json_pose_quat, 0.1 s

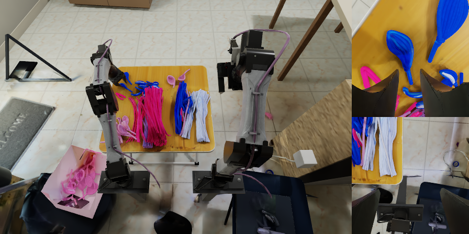R 274 -240 318, 48 1 -88, 5 -100 1, 87. L 543 295 40, 32 -3 -95, 69 -68 25, 30. Camera -187 -39 914, 50 2 -87, 0 -100 -2
{"right": {"position": [0.274, -0.240, 0.318], "rotation": [0.000, 0.968, 0.027, 0.248], "gripper": 0.087}, "left": {"position": [0.543, 0.295, 0.040], "rotation": [0.077, 0.907, 0.390, 0.141], "gripper": 0.030}}

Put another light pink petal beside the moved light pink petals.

{"right": {"position": [0.264, -0.205, 0.302], "rotation": [0.013, 0.968, 0.057, 0.243]}, "left": {"position": [0.536, 0.297, 0.064], "rotation": [0.073, 0.907, 0.389, 0.146]}}
